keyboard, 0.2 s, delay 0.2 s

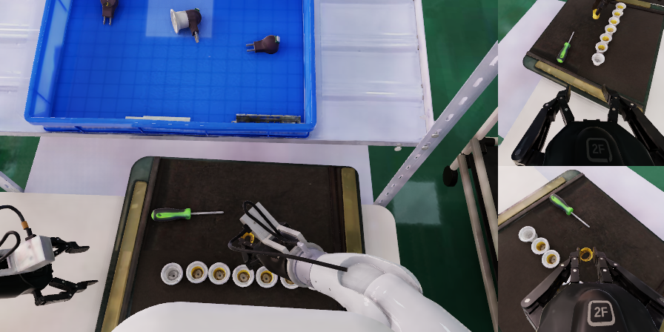R -5 923 272, -44 79 44, 71 0 71, 23. L -322 877 197, 61 74 28, 38 4 -92, 65. Camera 1033, 0 90 43, 100 0 0

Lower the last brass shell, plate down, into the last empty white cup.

R> a43 f4 s23 i1 q5 x12
